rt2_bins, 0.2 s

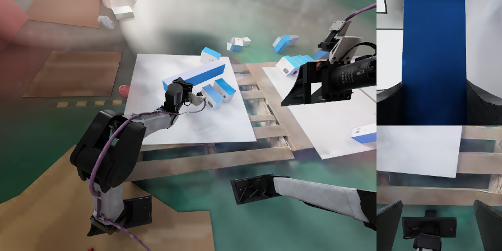R 270 -342 305, 47 1 -88, 0 -100 -1, 87. L 550 2 126, 87 -47 -17, -21 -4 -98, 55. Camera 113 57 557, 39 -12 -91, -14 -99 7

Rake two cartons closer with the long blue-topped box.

0 128 128 128 128 128 128 0 128 127 126 129 128 128 218
